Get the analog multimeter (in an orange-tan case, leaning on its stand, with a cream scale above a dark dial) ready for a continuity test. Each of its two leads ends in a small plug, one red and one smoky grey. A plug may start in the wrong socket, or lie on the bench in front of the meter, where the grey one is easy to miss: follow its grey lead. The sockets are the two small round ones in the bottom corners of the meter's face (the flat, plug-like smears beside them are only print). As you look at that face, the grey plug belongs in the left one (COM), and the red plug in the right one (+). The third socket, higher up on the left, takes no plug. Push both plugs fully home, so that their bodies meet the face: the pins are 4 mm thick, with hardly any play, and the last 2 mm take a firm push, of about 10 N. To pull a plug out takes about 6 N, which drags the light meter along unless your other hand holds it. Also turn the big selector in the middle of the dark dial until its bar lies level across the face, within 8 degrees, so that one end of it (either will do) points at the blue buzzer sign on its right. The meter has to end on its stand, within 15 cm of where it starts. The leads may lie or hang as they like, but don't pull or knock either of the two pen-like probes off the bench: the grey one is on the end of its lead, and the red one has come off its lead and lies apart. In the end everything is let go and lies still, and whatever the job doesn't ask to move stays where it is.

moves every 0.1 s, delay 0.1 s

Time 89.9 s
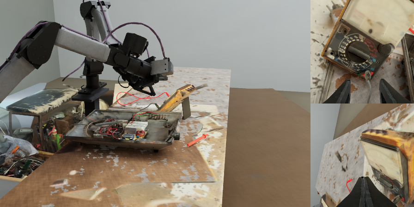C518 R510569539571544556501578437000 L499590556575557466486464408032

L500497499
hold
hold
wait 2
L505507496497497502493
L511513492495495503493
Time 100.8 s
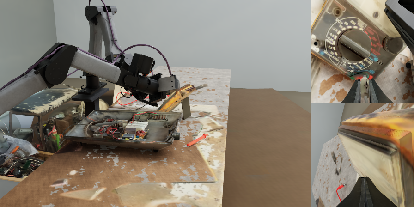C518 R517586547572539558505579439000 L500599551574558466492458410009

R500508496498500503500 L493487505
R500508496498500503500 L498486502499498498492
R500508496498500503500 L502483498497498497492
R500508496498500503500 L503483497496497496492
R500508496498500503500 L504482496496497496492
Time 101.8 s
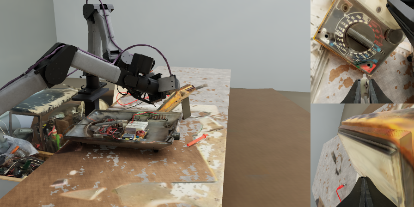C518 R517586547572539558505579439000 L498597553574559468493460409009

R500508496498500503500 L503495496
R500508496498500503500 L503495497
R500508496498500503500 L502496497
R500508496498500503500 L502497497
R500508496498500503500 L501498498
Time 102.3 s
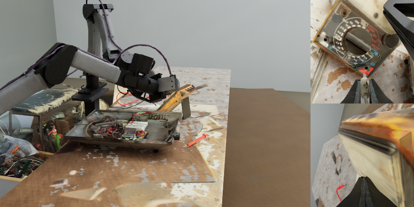C518 R517586547572539558505579439000 L498596552575558468493458409009

R500508496498500503500
R500508496498500503500
R500508496498500503500
R500508496498500503500
R503493500501500499500 L498497506501501500492
R505479503504500496500 L496493512501502499492
R506474504505500495500 L496493514
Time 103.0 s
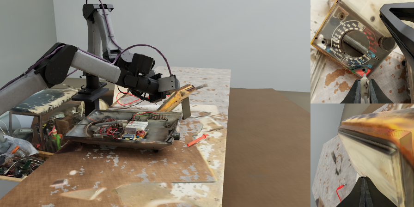C518 R517586547572539558505579439000 L499594552576556467492457410009

R508460506508500490500 L497498526505506499492
R510446507512500486500 L503504538508508500492
R511440508513500483500 L504507539508508500492
R510427507516500480500 L508510528506508500492
R509428506515500481500 L503511511504508500492
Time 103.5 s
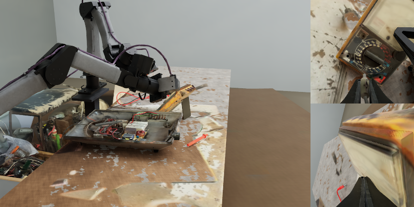C518 R518586548572538558506580440000 L502590564577555467489460409009

R508429506514500483500 L499512503503507501492
R506416505516500481500 L504517506503506502492
R506416505515500481500 L502518507503505503492
R506416505515500481500 L501519508503504503492
R506416504514500483500 L496516503503504503492
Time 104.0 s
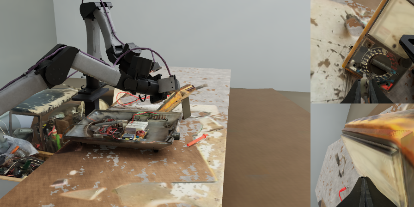C518 R518585548574534559509581442000 L505590566577553465486460409009

R506417504514499483500 L494515501503504503492
R506417504514500483500 L494516503503503503492
R506417504514500483500 L494517503503502504492
R506418504513499484500 L495515504503502503492
R505420505513499484500 L497509503502501502492
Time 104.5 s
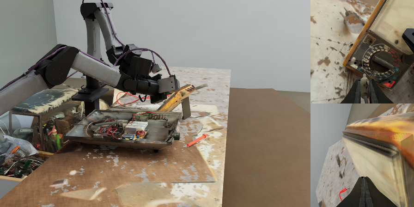C518 R519584547575532558510582443000 L504593566574556463484461409009

R503426506512498485500 L499503502
R496435504510498487500 L504503500
R490452501507498491500 L508506499
R485473495504498496500 L509506499
R482491492 L509502497
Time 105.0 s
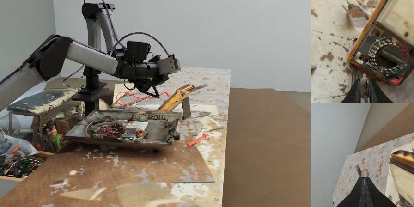C518 R518560546578515560521585452000 L504597567573558464484463408009

R479501490 L508494495
R478502490 L507491494498500498492
R476497488 L507490495498500498492
R475492487 L507491495
R472489484 L506492496
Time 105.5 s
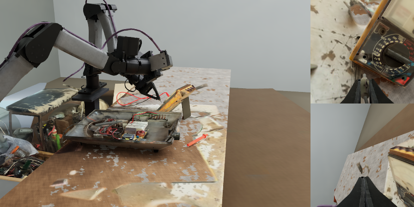C518 R510558539578517560519585451000 L505598567573558464484463409009

R470490483 L505493496
R468491481501498499540 L503496498
R467493481501498499540
R466494480501498499540
R465494479500498500540
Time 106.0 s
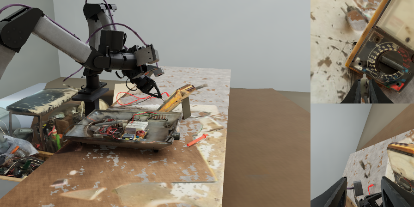C518 R498551529578515560520585452045 L506596566574556463483462409009

R475498486500499500540
R476499487500499500524
R477502487500498500508
R475508485
R483507491
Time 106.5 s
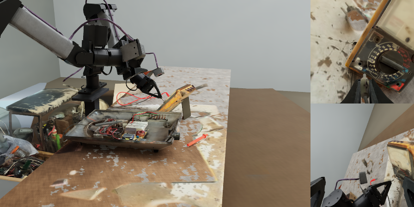C518 R487547521578514560521585452088 L506596566574556463483462409009

R485505495
R487508495
R486512494498499502500
R487511495
R489510497
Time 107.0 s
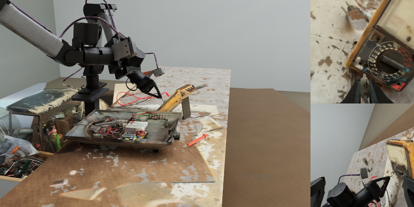C518 R482544517579513560522586453088 L506596566574557463484462409009

R490511497
R491512497
R491512497498499502500
R491512498498498502500
R494512500498499502500
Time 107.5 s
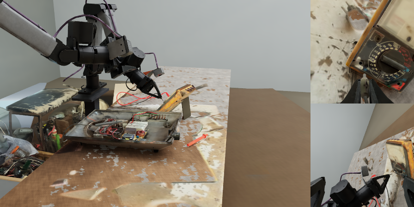C518 R479543515579512560522586453088 L506596566574557463484462409009

R496514501498499502500
R497516503498499503500
R498517503498499503500
R498516503498499503500
R498516503498498503500
R498515503498499502500
R498513503
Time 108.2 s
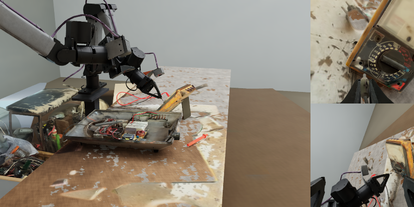C518 R479544514579513560522586453088 L506596566574557463484462409009

R499510503
R500507504
R500506504
R500505503
R500503502
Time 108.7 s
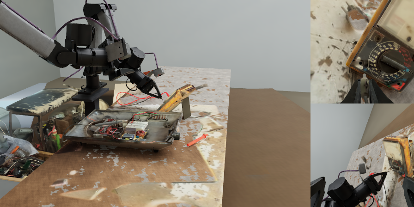C518 R479546515578515561521585452088 L506596566574557463484462409009

hold
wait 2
L503501501
L507502501
L508503501
L507505499
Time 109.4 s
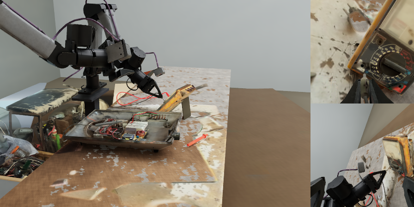C518 R478546515578515561521585452088 L508595567575556464485462409009

L506509498
L504510497
L505508496
L505507494
L504506495
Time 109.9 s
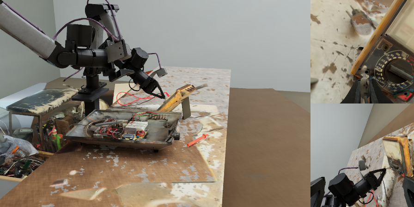C518 R478546515578515561521585452088 L510597567574557465486462408009

L502505496
L500504497
L500505497
L500504497
L500505497
L500504498
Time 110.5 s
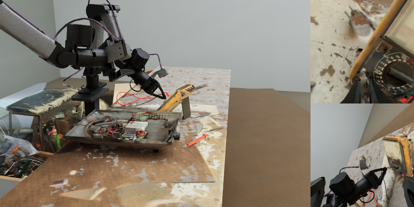C518 R478546515578515561521585452088 L511597567574557464485462409009

L500503498
hold
hold
hold
hold
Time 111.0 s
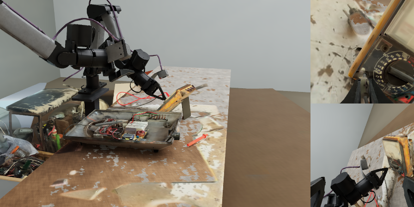C518 R478546515578515561521585452088 L511598566574557464484462409009

L500502500
L500504498
L501504498
L501503498
L503500498
L503499498
L502502501
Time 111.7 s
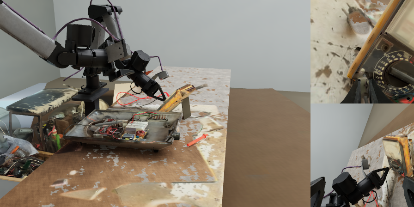C518 R478546515578515561521585452088 L511599565574557463484462409009

L502504503
L500507502
L498509501
L497510498
L497510496
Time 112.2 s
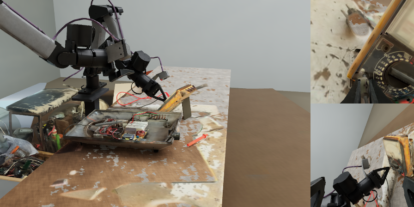C518 R478546515578515561521585452088 L512599565574555462483461409009

L498511498502500503492
L501513501502499504492
L500514501502499503492
L499515501502498501492
L497514501502498500492
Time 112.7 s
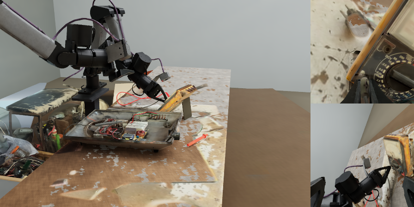C518 R478546515578515561521585452088 L514600564575554463483461409009

L496513502502498499492
L496511504503499503492
L496511505503500506492
L496511505504501509492
L495510503505502511492
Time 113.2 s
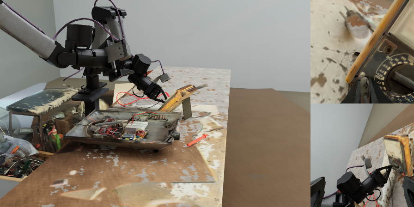C518 R478546515578515561521585452088 L514601564576553463483461410009

L495510503504502510492
L494511504504502508492
L493511504503501507492
L493511504503501506492
L493511504503501506492
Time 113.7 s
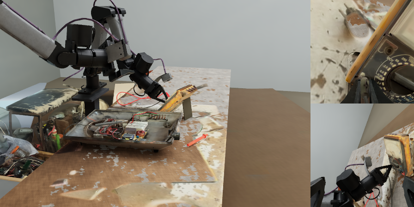C518 R478546515578515561521585452088 L515601563574556462483461409009

L493511504503501506492
L493511504503501506492
L493511504503501506492
L493511504503501506492
L493511504503501506492
L493511504503501506492
L493511504503501506492
L493511504503501506492
L496507502503501506492
L499503500503501506492
L499503501503500506517
L497503501503500505517
L496503502502500504514
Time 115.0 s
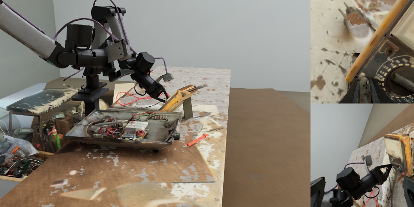C518 R478546515578515561521585452088 L516601563572559463484462409024

L495503502502500503500
L496502502
L496501502
L493493505
L491484507
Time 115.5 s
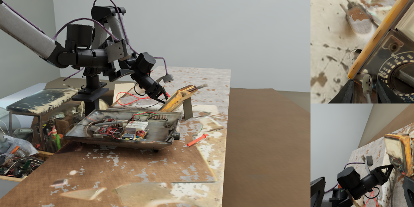C518 R478546515578515561521585452088 L515603564570562464485464408025

L487474517502503502500
L483472527505506504500
L485484538512511509508
L487498543517515513508
L488512540520519517500
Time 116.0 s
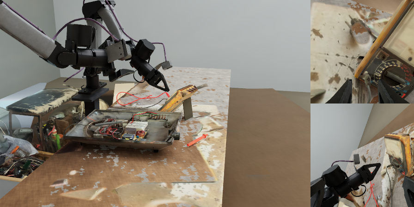C518 R478546515578515561521585452088 L514589574568564464481467407032

L488513535520521517500
L488510530519523516500
L488509529518523516500
L489510529518523516500
L488514530519523517500
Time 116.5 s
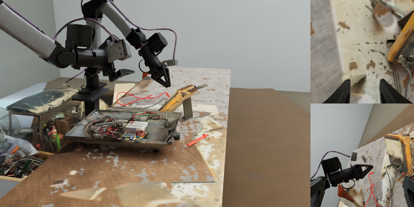C518 R478546515578515561521585452088 L516588588550580468466484407032

L487519532519523519500
L486520533519523519500
L487519535518522519500
L487518534517521517500
L487516527513517515500
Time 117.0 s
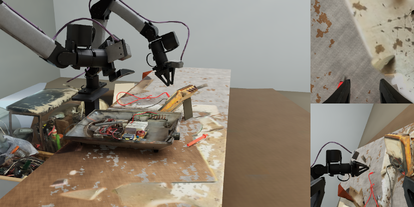C518 R478546515578515561521585452088 L518591600529593478447496415032

L487518522510513512500
L488519518508510510500
L491519517507507508500
L494517515506505507500
L496514513505504506500
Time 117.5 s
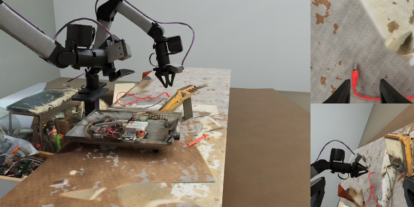C518 R478546515578515561521585452088 L517596606519597483437499422032

L497513512504503505500
L497512511504503505500
L496513511503502505500
L497512510503502505500
L496510508503501504500
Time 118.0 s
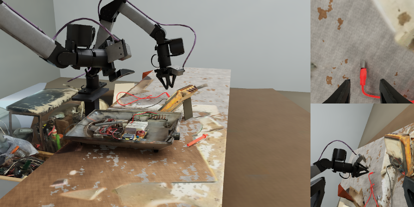C518 R478546515578515561521585452088 L518598609517597485435500424032

L496509506502501504500
L495507504502501504500
L495507503502500504500
L495507503501500504500
L495507503501500504500
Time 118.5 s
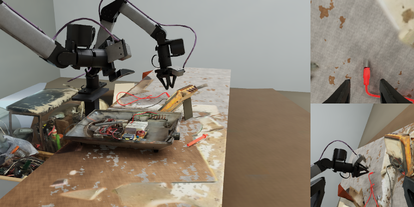C518 R478546515578515561521585452088 L518598610517598486434501425032

L495507503501500504500
L496504502
L498501501
hold
hold
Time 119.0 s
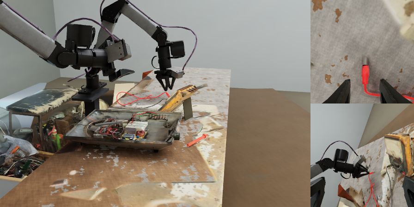C518 R478546515578515561521585452088 L517600611513598487434499425032

hold
hold
L499506500500503499493
L498511501500505499493
L497515501500506500500
L495518501500506501500
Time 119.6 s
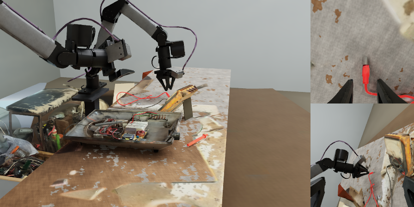C518 R478546515578515561521585452088 L517601611513598487432500427026

L495517500500505501500
L496515499499504500500
L497514499
L497514499
L497515498
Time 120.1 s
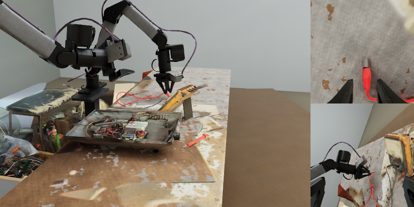C518 R478546515578515561521585452088 L516605612512598487429500430026

L497512498
L497509497
L496507498
L496506498
L495506498
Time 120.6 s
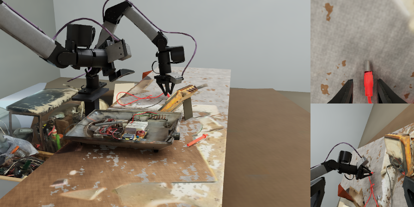C518 R478546515578515561521585452088 L517607612513598487428500430026

L495506498
L496505498
L498503497
L500501497
hold
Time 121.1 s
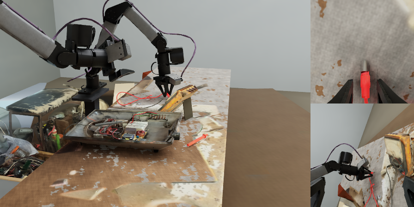C518 R478546515578515561521585452088 L516608611512598487428499430026

hold
hold
hold
hold
hold
L499500500500500500475
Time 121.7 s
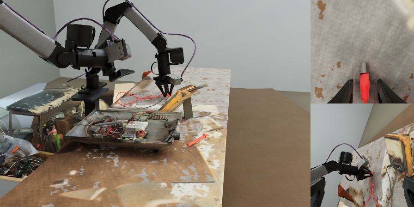C518 R478546515578515561521585452088 L516608611512598486428499431026

L499500500500500500475
L499500500500500500491
L500500500500500500493
L500500500500500500493
L500500500500500500492
L499492498
L498485496
L493473484503501498492
L490462473505502496492
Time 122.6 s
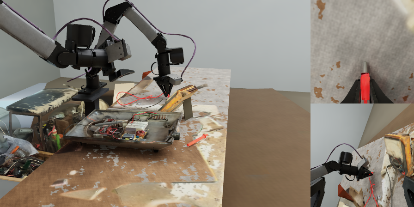C518 R478546515578515561521585452088 L515608611511598486428498430009

L487458463507503494492
L486461462508502492492
L486468467508500493492
L486475470509498493492
L485479470510498493492
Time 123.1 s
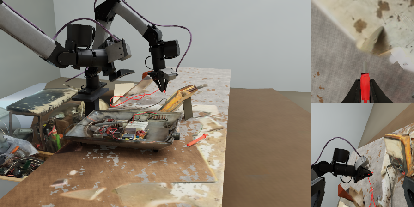C518 R478546515578515561521585452088 L509597593516598491422507437009

L485480469510498491492
L492482481508497492492
L495481481507497491492
L495481478507497490492
L494480469508498489492
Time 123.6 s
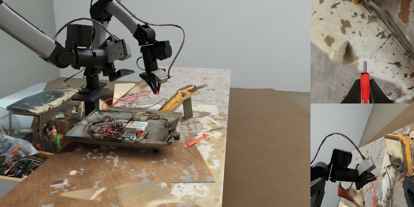C518 R478546515578515561521585452088 L502596581520598500421516441009

L498480474506499490492
L500483474505498490492
L499490475507497491492
L495493468509497491492
L493495461508499491492
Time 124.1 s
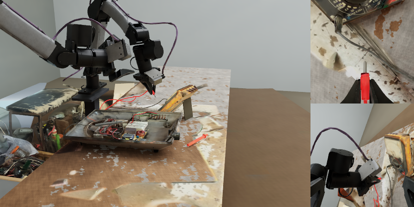C518 R478546515578515561521585452088 L497593567527596505420525446009

L496494466506498492492
L501494475505496492492
L503493483504496493492
L508495487504496493492
L511497490503496494492
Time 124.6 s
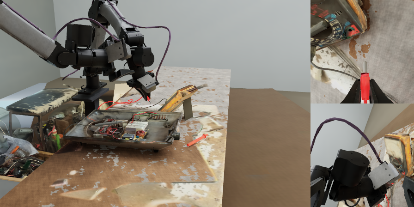C518 R478546515578515561521585452088 L493595555530595509420530448009

L511498490502497494492
L511497492502498495492
L512495494501498495492
L514494494501498495492
L514495496501499495492
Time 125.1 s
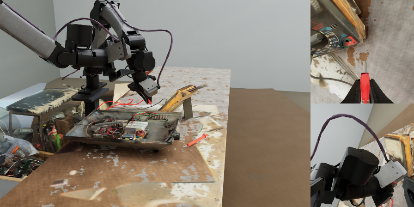C518 R478546515578515561521585452088 L495597552531595510421531448009

L513494497501499495492
L512494498501499495492
L513494497500499494492
L513493497500499494492
L513492497500499494492
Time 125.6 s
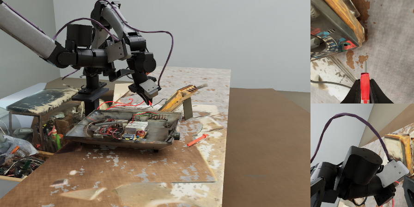C518 R478546515578515561521585452088 L495599552530595511421531448009

L512492498501499495492
L512492498501499495492
L512492498501499495492
L512492499501499495492
L510493500500499495492
L506495501501500497492
L503498501
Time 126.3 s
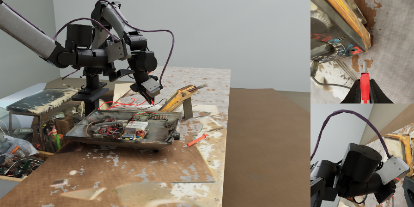C518 R478546515578515561521585452088 L498597551534593511422534448009

hold
hold
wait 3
L503501501
L506502501
L507502502
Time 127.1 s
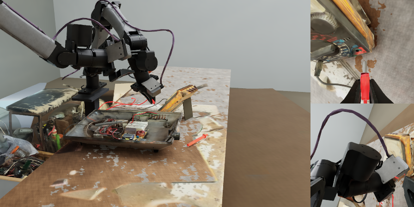C518 R478546515578515561521585452088 L499596552535593512422536448009

L507504501
L507504500
L505504498
L505503497
L504503496
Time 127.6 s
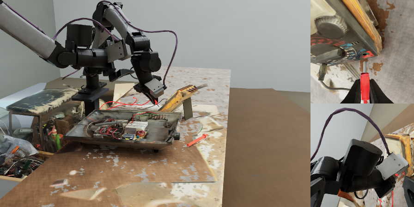C518 R478546515578515561521585452088 L501598552534593513422536448009

L503503496
L502502497
L501502498
hold
hold
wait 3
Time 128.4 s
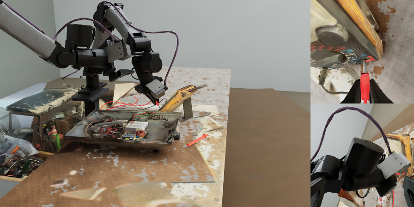C518 R478546515578515561521585452088 L502598552535593512422536448009

hold
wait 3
L500502499
L500504499
L501504499
L502503499
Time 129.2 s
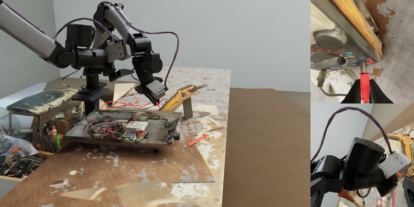C518 R478546515578515561521585452088 L502599551534593512422535448009

L503501499
L505499498
L504501500
L503503502
L502505499
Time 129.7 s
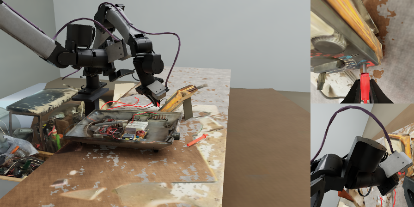C518 R478546515578515561521585452088 L503599551533593512422535449009

L500508497498499498492
L502507494
L503507491
L506508490
L508508490
L509508490497500498492
L509510490495500496492
